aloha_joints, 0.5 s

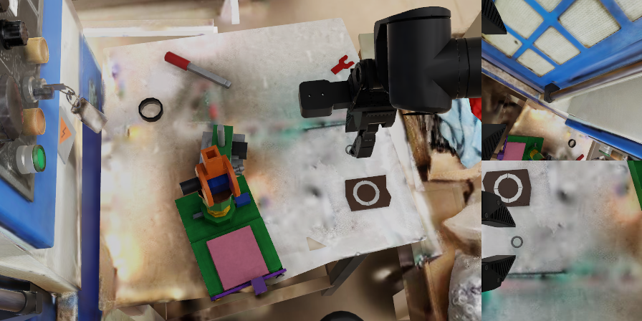R joints -84 -87 96 -125 -51 73 31, 325 -417 56, 0 0 -100, 77 -64 0, 38. L joints 136 39 -172 -118 -164 69 48, 265 234 528, 54 -9 -84, -16 -99 0, 108. Camera 169 35 1039, 26 -26 -93, -71 -71 0
[2.376, 0.675, -2.997, -2.066, -2.861, 1.204, 0.838, 1.00, -1.460, -1.518, 1.672, -2.190, -0.884, 1.275, 0.544, 0.35]

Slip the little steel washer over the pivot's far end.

[2.376, 0.675, -2.997, -2.066, -2.861, 1.204, 0.838, 1.00, -1.421, -1.497, 1.695, -2.144, -0.906, 1.224, 0.488, 0.27]
